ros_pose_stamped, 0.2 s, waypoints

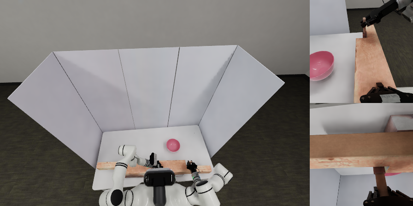R 268 -308 204, 85 -2 -52, 2 100 0, 24. L 253 -53 157, -2 -71 -70, -100 2 0, 0. Camera -77 34 1421, 66 -4 -75, -5 -100 1
right_pose: {position: {x: 0.2681, y: -0.3078, z: 0.2040}, orientation: {x: 0.009, y: 0.872, z: -0.007, w: 0.489}}
right_gripper: {position: 0.0237}
left_pose: {position: {x: 0.2532, y: -0.0530, z: 0.1570}, orientation: {x: 0.645, y: -0.661, z: 0.269, w: 0.275}}
left_gripper: {position: 0.0000}

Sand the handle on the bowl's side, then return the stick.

right_pose: {position: {x: 0.2691, y: -0.3016, z: 0.2040}, orientation: {x: 0.009, y: 0.872, z: -0.006, w: 0.489}}
right_gripper: {position: 0.0000}
left_pose: {position: {x: 0.2531, y: -0.0509, z: 0.1551}, orientation: {x: 0.649, y: -0.663, z: 0.262, w: 0.268}}
